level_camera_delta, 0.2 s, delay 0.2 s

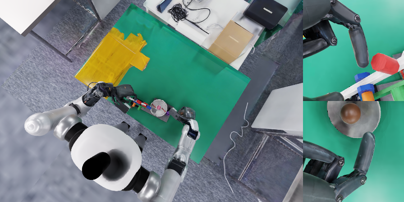R 221 1068 57, -27 96 6, 50 9 86, 34, tips 78 128 64, 55 133 144, 33 96 74, 11 104 76, -12 113 68. L -124 908 121, 28 86 -43, -94 16 -29, 32, tips 48 -126 90, 3 -136 149, -10 -96 73, -31 -98 75, -50 -97 68. Camera 1117, 1 99 13, 100 -1 0

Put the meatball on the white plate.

R500500500500500500505t500500500i500500500 L506497499498509502499m500500500
